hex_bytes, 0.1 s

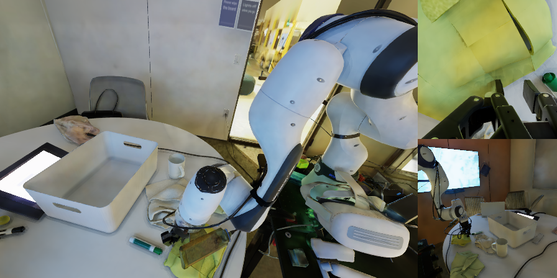R -21 598 298, -19 98 10, -85 -11 -51, 30. Camera 637, 7 53 85, 99 -14 0

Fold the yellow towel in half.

8037F6757800800800936
